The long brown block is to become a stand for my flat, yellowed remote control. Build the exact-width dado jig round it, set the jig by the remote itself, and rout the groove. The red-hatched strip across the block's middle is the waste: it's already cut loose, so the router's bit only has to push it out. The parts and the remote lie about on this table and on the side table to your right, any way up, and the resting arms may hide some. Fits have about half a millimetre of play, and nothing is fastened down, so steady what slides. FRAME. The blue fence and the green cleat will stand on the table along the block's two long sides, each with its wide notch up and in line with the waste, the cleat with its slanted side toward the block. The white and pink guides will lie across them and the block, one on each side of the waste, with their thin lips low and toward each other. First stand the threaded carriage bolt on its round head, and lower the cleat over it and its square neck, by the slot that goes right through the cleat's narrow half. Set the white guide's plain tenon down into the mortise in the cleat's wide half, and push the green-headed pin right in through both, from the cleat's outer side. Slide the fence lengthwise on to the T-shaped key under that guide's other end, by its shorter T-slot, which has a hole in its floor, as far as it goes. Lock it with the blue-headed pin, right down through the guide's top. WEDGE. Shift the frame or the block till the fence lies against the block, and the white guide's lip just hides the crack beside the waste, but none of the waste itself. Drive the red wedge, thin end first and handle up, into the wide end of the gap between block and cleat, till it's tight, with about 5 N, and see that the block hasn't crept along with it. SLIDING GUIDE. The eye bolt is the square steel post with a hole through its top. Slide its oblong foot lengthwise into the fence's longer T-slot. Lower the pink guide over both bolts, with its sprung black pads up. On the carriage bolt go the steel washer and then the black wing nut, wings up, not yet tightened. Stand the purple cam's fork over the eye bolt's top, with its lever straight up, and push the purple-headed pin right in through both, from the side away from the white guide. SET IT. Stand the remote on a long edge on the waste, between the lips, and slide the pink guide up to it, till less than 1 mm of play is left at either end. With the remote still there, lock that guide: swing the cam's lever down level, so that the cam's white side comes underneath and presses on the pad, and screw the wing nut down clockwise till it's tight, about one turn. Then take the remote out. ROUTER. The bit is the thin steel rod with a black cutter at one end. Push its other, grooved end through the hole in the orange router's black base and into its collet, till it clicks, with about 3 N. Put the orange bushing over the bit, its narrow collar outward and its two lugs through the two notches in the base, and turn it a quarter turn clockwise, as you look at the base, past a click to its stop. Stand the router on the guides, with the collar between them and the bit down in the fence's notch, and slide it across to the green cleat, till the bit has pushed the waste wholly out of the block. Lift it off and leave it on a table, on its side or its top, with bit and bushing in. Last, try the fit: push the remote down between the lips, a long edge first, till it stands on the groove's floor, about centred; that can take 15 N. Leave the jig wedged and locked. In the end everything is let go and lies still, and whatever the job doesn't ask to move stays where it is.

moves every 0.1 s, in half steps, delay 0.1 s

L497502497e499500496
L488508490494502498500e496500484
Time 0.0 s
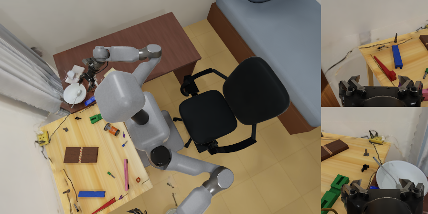C573 R363760362444559441427499568088e494731416 L457758161417556496496501600088e586725225

L477514479487506494500e491498466
L464520471483510493500e483498448
L451524461477512494500e475496433
L440526456471514492500e468494422
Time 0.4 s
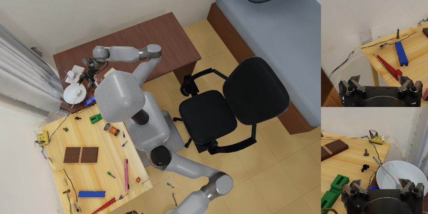C573 R363760362444559441427499568088e494731416 L451762156419558494501513599088e583725217

L426526454465518490500e459490410
L409522454461522491500e447484400
L395518458455526492500e434478394
L382514463451530490500e422472393
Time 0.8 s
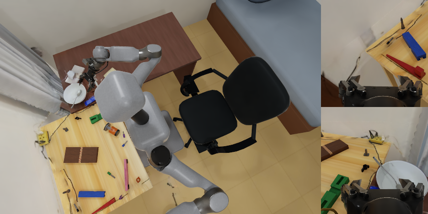C573 R363760362444559441427499568088e494731416 L432767145422561486519544588088e571721196

L370506474446536491500e409464394
L358496487441540494500e397454401
L353492505439546495500e386446408
L348488524437552495500e377438420
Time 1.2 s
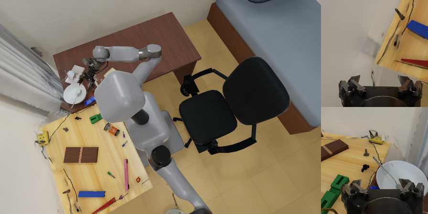C573 R363760362444559441427499568088e494731416 L403765142420557484542574552088e551712176

L349486541435554496500e369432432
L353486565437558497500e363426447
L368490579435562494500e363416464
L380494589435564494500e360414482
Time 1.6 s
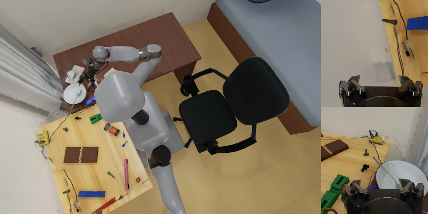C573 R363760362444559441427499568088e494731416 L372762155415553493553584491088e524697165

L398508598438566491500e361414499
L417516597439566487500e367414515
L437524591442562486500e374416529
L455530579444560484500e382418542
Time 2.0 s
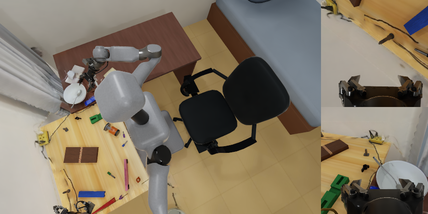C573 R363760362444559441427499568088e494731416 L356764174419558508542567439088e500682165

L474536565447558481500e392424551
L485536546450552478500e403432556
L496532528452546478500e414440561
L500524515458540480500e429446561
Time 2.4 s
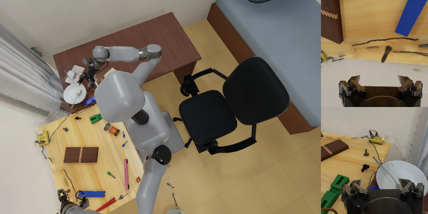C573 R363760362444559441427499568088e494731416 L351772188433573514516533407088e478668175

L506520502462532481500e440456558
L504514493467526485500e452464553
L507508491473522486500e463472544
L503504488480514490500e474480532
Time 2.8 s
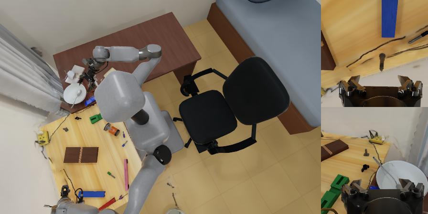C573 R363760362444559441427499568088e494731416 L353776190448585507493505400088e466659186

L500500492489506495500e486488519
L500498494e493494509
L499498496
L499498496
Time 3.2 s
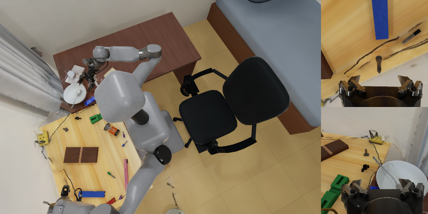C573 R363760362444559441427499568088e494731416 L353777189450587505491500400088e463657190

hold
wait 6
L505512497500502500460
L509524496500502500460
L505530497500500500460
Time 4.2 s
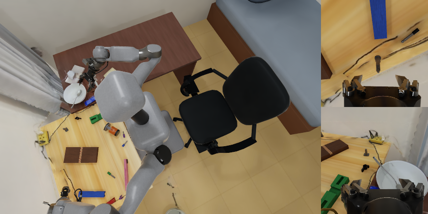C573 R363760362444559441427499568088e494731416 L353777188450586505490499401068e463657190

L500532500501498498467
L499520502501500498479
L499508502500500500490
hold
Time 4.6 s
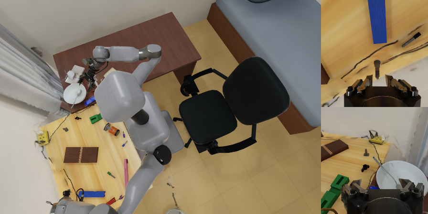C573 R363760362444559441427499568088e494731416 L353781188450587504490499400027e462659189

hold
L501502504
L501502504
hold
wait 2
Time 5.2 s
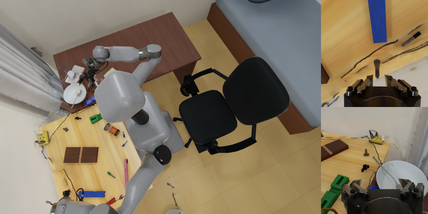C573 R363760362444559441427499568088e494731416 L353781188450586504490499400027e461660189

hold
L490518506
L483534510502498499500
L479540507
L479532500
L480530498
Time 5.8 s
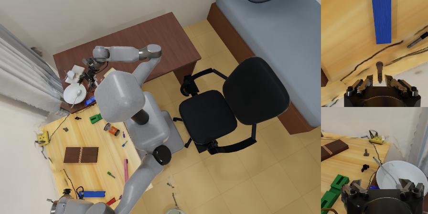C573 R363760362444559441427499568088e494731416 L350789190451587505491501400027e456664189

L479530500
L479530500
L479530500
L484520498
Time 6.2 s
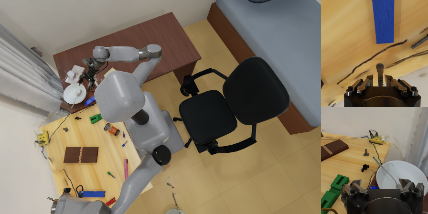C573 R363760362444559441427499568088e494731416 L346795190451587505491501400027e452668189

L490512497
L492502498
L496500501
L496498499
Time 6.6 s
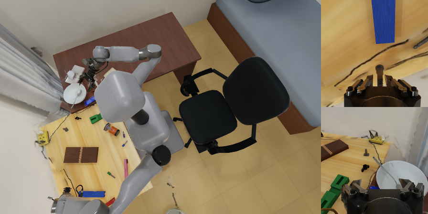C573 R363760362444559441427499568088e494731416 L345797190451587505491501400027e450670190

hold
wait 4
L500500500500500500473
L500500500500500500473
L500500500500500500484
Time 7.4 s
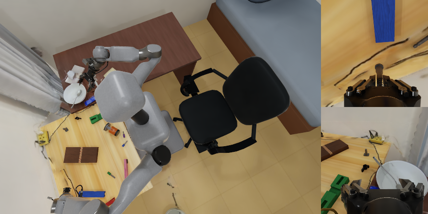C573 R363760362444559441427499568088e494731416 L345797190450587505491501400013e450670190

L500500500500500500488
L500500500500500500488
L500500500500500500488
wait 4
L500488500
L499474502
L500454506500502500490
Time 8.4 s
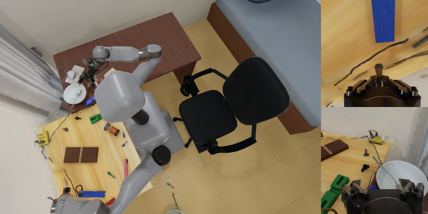C573 R363760362444559441427499568088e494731416 L345795190451587505491501400013e451669190

L503440513500504500490
L514440547499510502490
L527448582501514502490
L538466608502516501490
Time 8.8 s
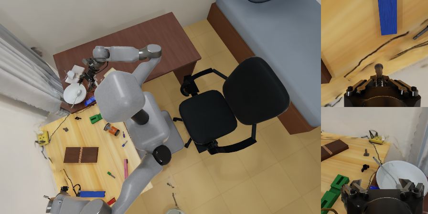C573 R363760362444559441427499568088e494731416 L347785196451587507487500401013e454663192

L541476613500514500490
L544486618500516500490e518474509
L543490620500516500490e515482506
L544494618502516501490
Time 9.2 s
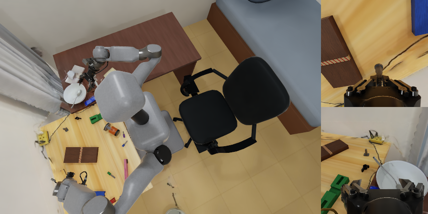C573 R363760362444559441427499568088e494731416 L355781218452587512477500403013e458656195

L543494620502516501490
L544500618501516498490
L544502618500516500490
L543506616500516500490e485506508
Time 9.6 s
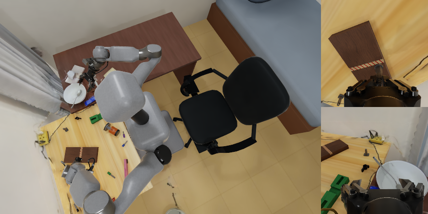C573 R363760362444559441427499568088e494731416 L364781244453586518465501406013e456653199

L546510617501516498490e480514505
L544520618502516499490
L544530616502518501490
L536544581500514500490e458544501
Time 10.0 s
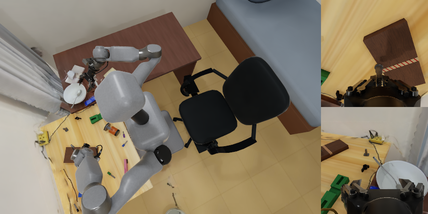C573 R363760362444559441427499568088e494731416 L370784264455586522457501410013e452655201

L525550551501510498490e462558481
L512532524
L504508509
L496498501
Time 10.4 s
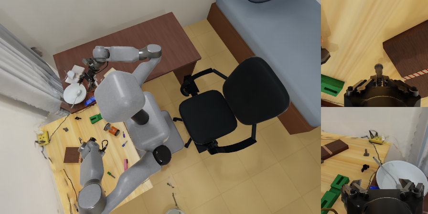C573 R363760362444559441427499568088e494731416 L375791274457587525451501413013e445663201

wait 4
L498508499
L498518499
L501526498498502499490e489538478
L499526496e490546470
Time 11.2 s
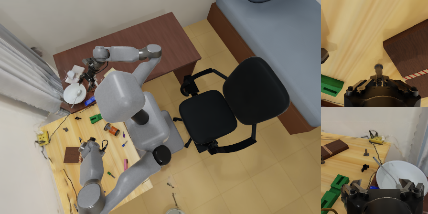C573 R363760362444559441427499568088e494731416 L374794273457587524450500413013e444665200

L499516502
L499508502
hold
L498504499e503530476
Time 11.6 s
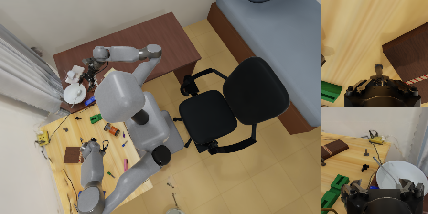C573 R363760362444559441427499568088e494731416 L374796274457587525450500413013e443670197

Le503528476
hold
hold
hold
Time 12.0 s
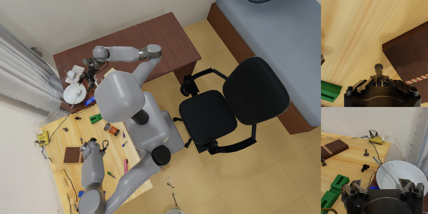C573 R363760362444559441427499568088e494731416 L374796274457587525450500413013e443673195

hold
hold
L502500499500500500514
L502500499500500500505
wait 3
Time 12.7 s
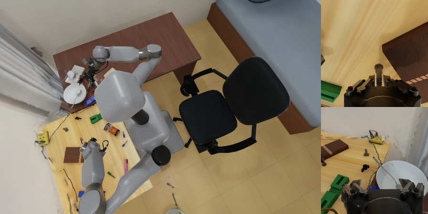C573 R363760362444559441427499568088e493731416 L374796274457587525450500413018e443673195

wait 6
R498500493500498500500e495502503
R490500475498492501500e479504509
R481500449493482504500e456508517
R475500425490474506500e431510522
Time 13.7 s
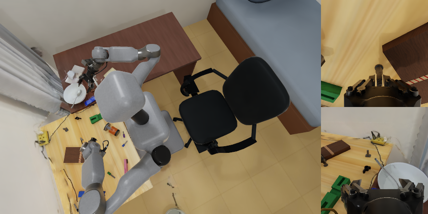C573 R361760358446557438424499565088e490731418 L374797274457587525450500413018e443673195

R472500405488468505500e410508525
R473498387488460507500e391504526
R476500377492456508500e373496523
R481500374494454507500e363484516
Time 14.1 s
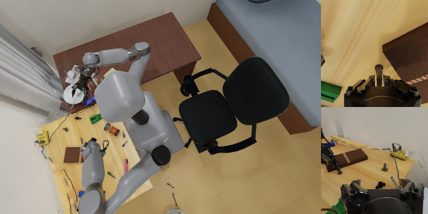C573 R356759337462549422410499543088e470731422 L374797274457587525450500413018e443673195

R489502375498450508500e352470509
R495506384504450509500e353454499
R499512398507452510500e356434487
R498514418511454511500e364416475
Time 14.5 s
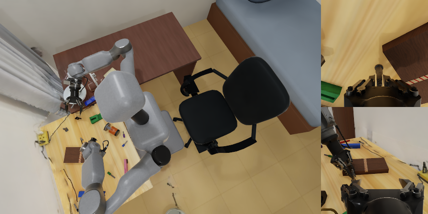C573 R355760308493548413400491503088e437721422 L374797274457587525450500413018e443673195

R495520443519456514500e375402463
R486518467525460515500e392388455
R479518492527466516500e411382446
R466510518528472518500e435374442
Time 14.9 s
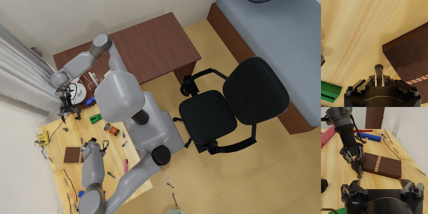C573 R354763299511560420405484474088e416703415 L374797274457587525450500413018e443673195

R456498540532476519500e455372440
R451486551531480521500e472378438
R445476562530486521500e489388441
R446468566528490518500e501400444
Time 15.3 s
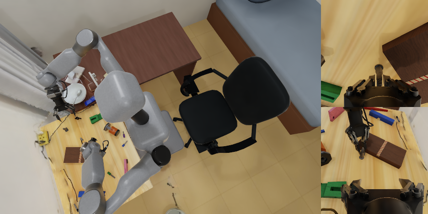C573 R345762308514579440415478452088e407675402 L374797274457587525450500413018e443673195

R451464563524492517500e508414450
R460462555520496516500e513432460
R471470544516498511500e514452471
R482480526509498507500e507474483
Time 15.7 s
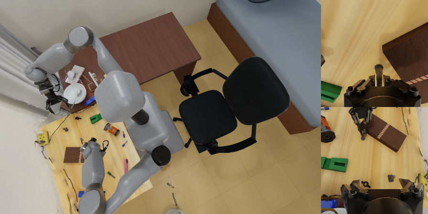C573 R337755318508587452419477446088e408661394 L374797274457587525450500413018e443673195

R492492512e502490492
R499498504
hold
hold
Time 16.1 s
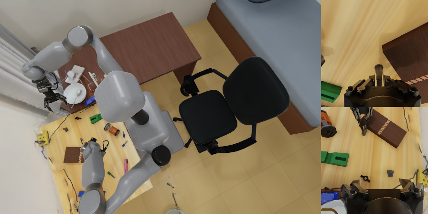C573 R336754321506589454420477445088e409658392 L374797274457587525450500413018e444673194

hold
R531518500503486503468 L505488497
R562536501506472508468 L512478495
R591548500511454511477 L517466492
R606550500515442514494 L519460493e532488474
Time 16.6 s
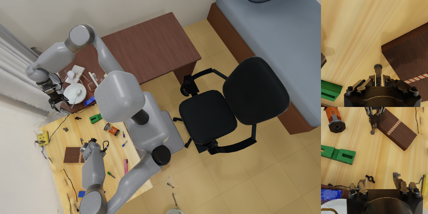C573 R343759322508591459430476433060e411658394 L376794272457587525451500413018e446671193

R604544498515436514500 L519458493e537488473
R598540498515436514500e514526533 L520458495
R590538498514438516500e508536538 L523448484498496491500
R589536494512436516500 L528440473497490482500
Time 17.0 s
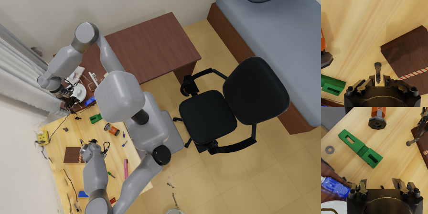C573 R365769324511597478476481405056e415661399 L382785269460589523452502412018e455666189

R587538495513436514500 L519428445500480479500
R584542496515436514500 L517426417501470475500
R582552496514436516500 L508436396507462481500e581448493
R582560496514436516500e478534506 L506452388510458488500e584458488
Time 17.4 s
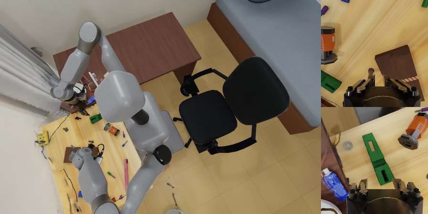C573 R378776324506599491518490402056e414665401 L387773257471594519467509406018e466659187

R563562497512450510500 L510470376512458493500
R543562495509464507500 L509480378517458499500
R519538499503482503500 L513492379526460505500e608528447
R513512497 L513496379528462510500e616542447
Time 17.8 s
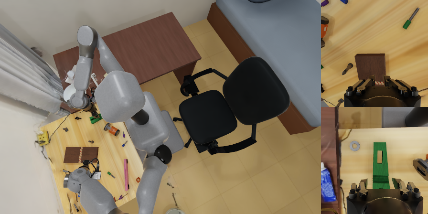C573 R387788324499600500549500413056e409669400 L389768233469593522496521402018e486658179

Re499480487 L517502378536466518500
Re500472484 L516500382544470527500
R495500503 L517498403539478525500e629602463
L512494427531486521500e589572487
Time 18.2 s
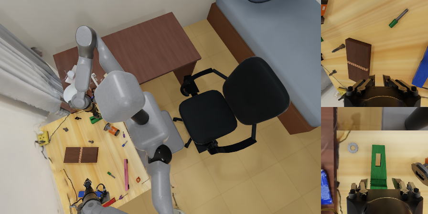C573 R389789324500600500550500413056e408668399 L392767210450579536511547413018e512675168

L505492460515494513500
Re500490492 L501502482503496503500
Re500490492
hold
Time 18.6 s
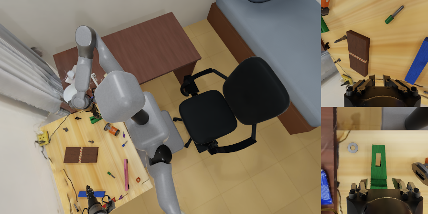C573 R389789324500600500550500413056e409667398 L393766203442571541511556418018e522683166

hold
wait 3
R504520501
R507540504501502498500
R512540503e476502481
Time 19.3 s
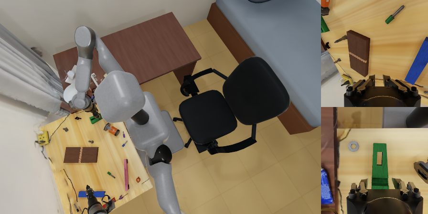C573 R388792324499600500549500413056e407667397 L393766203443571541511556418018e522683166

R506530500e481494478
R501526502
R503528503
R502520501
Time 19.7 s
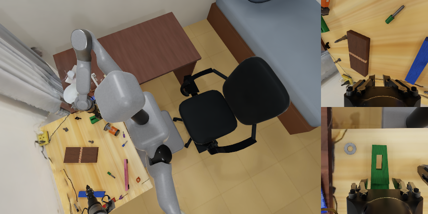C573 R389798324500600500549500413056e404667394 L393766203442571541511556418018e522683166

R502514499e490490483
R501506498e494488484
R501502502
hold
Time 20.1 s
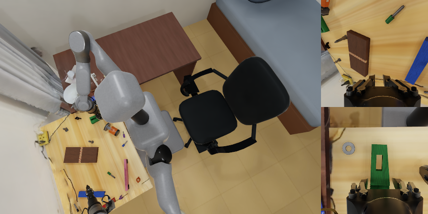C573 R389800324500600500549500413056e402667392 L393766203442571541511556418018e522683166

hold
R502502501500500500460
R502502501500500500460
R502500501500498500460
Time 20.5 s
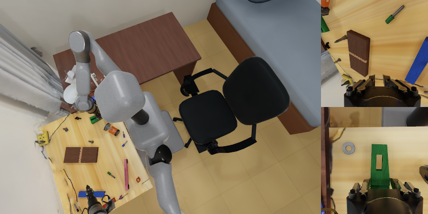C573 R389800324500600500549500413043e402667392 L393766203442571541511556418018e522683166

R502500501500498500460
R502500501500500500460
R502500501501500498460
hold
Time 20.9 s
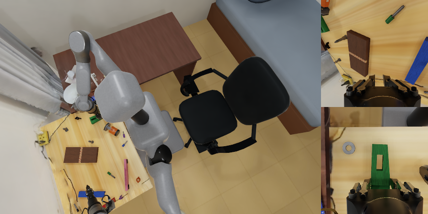C573 R389800324500600500549500413043e402666392 L393766203442571541511556418018e522683166

hold
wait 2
R502488501
R500476500
R495456496501502502490
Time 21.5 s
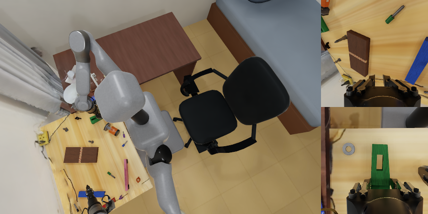C573 R389799324501600500549499413043e403665391 L393766203442571541511556418018e522683166

R493444494501504502490e532450488
R481436466499508502490e519436455
R469434439499514502490
R453442416499518504490
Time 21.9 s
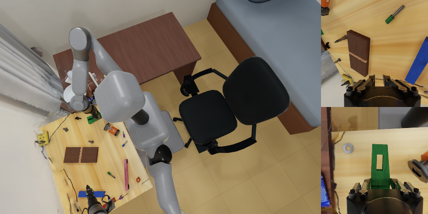C573 R388787319502600500544499410043e406656386 L393766203442571541511556418018e522683166

R447452406501520504490
R444462401501520502490
R444468397501520502490
R442476397501522504490
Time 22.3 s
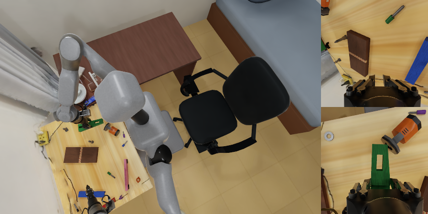C573 R378778297502600500528500404043e402646363 L393766203442571541511556418018e522683166

R442480395499522504490
R445496400499522502490e467516410
R445510400499522502490e463528411
R464528434499516502490
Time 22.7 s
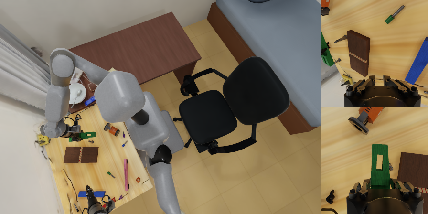C573 R369776278501600500514500401043e397646345 L393766203442571541511556418018e522683166

R478536467501508502490
R492524492
R497506497e493508502
R496496499e495504509
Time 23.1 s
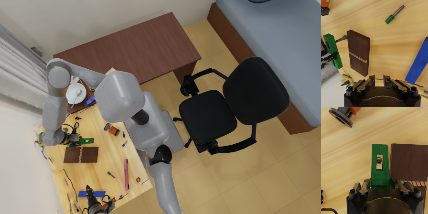C573 R366782272501600501509501400043e393650336 L393766203442571541511556418018e522683166

hold
hold
R496500501
R496500501
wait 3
R499506502
R499514502
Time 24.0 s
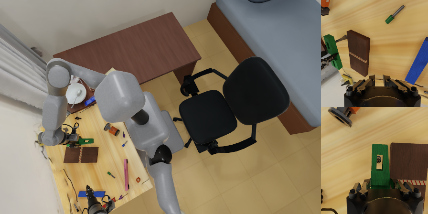C573 R366782271500600501509501400043e392651337 L393766203442571541511556418018e522683166

R502518501
R501518502500502500490
R501518502
R501518502e487514509
